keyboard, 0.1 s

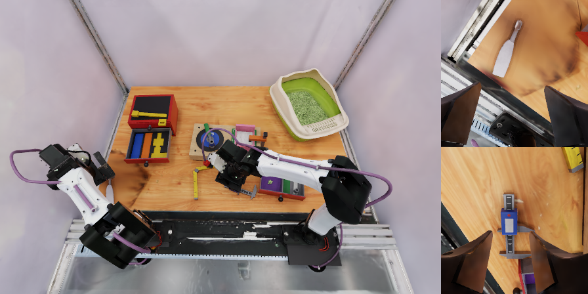R 39 789 298, -34 93 12, 34 0 94, 47. L -459 722 275, -30 88 38, 77 -1 63, 86. Camera 854, -1 86 50, 100 2 0

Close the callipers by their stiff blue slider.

R> a1 f6 x1
